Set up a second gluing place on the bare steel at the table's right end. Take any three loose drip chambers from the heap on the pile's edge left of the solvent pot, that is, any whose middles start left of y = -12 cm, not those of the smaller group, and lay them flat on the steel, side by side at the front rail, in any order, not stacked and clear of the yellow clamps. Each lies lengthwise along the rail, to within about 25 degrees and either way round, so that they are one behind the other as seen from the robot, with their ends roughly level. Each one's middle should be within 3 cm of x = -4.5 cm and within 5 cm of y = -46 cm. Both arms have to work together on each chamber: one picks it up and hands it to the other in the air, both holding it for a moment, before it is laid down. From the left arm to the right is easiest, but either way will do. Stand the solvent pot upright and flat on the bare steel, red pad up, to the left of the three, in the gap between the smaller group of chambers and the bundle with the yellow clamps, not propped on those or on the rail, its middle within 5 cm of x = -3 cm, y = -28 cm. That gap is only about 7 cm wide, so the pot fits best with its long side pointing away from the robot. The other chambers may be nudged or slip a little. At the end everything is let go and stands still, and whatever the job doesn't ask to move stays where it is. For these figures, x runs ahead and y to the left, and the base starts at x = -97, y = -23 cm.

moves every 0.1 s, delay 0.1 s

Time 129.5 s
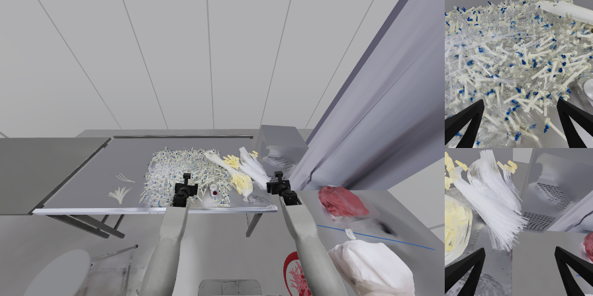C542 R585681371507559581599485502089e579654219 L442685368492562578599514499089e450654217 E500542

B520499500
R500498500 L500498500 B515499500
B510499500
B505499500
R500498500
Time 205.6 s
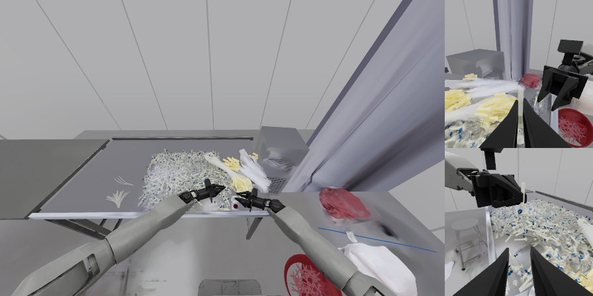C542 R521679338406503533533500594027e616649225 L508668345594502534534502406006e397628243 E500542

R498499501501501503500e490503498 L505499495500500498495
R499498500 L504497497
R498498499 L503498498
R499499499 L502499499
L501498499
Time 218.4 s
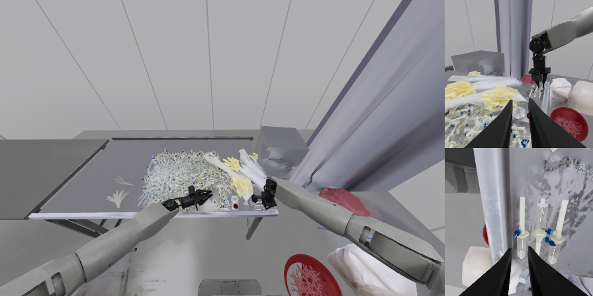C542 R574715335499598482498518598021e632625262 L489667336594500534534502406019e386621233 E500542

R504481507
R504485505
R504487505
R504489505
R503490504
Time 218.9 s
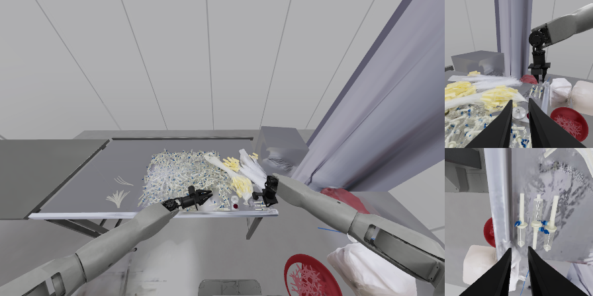C542 R574709337499598482498518598021e634622262 L489667336594500534534502406019e386621233 E500542

R503492504
R503494503
R503495503
R503495503
R503495503
R503495503
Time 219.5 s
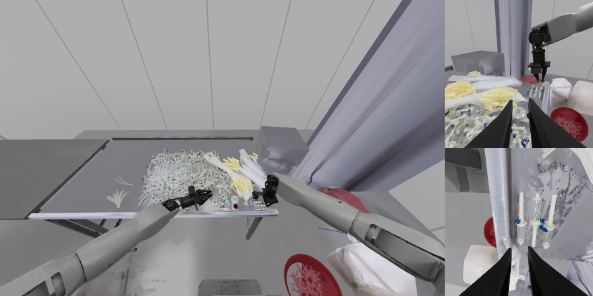C542 R574708337499598482498518598021e634622263 L489667336594500534534502406019e386621233 E500542

R501496502
R501498501
R500498500
hold
hold
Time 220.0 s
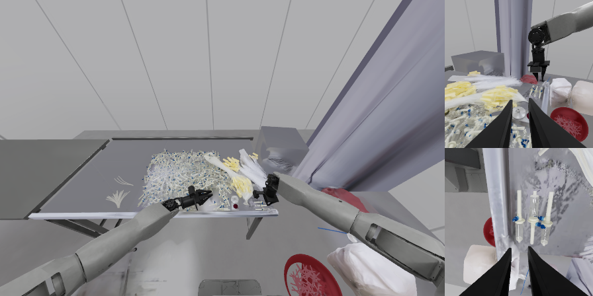C542 R575707338499598483499517598021e634622263 L489667336594500534534502406019e386621233 E500542

hold
hold
hold
hold
hold
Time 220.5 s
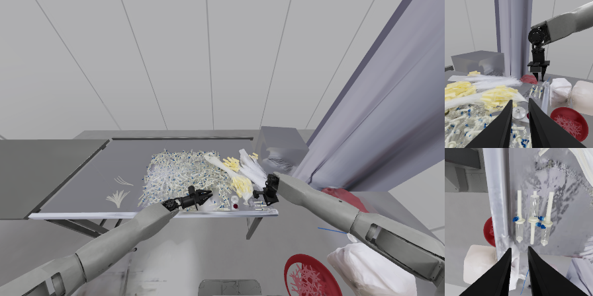C542 R575707338499598483499517598021e634622263 L489667336594500534534502406019e386621233 E500542

hold
hold
hold
hold
hold
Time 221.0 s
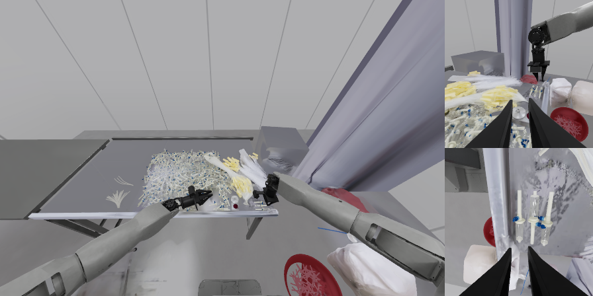C542 R575707338499598483499517598021e634622263 L489667336594500534534502406019e386621233 E500542

done
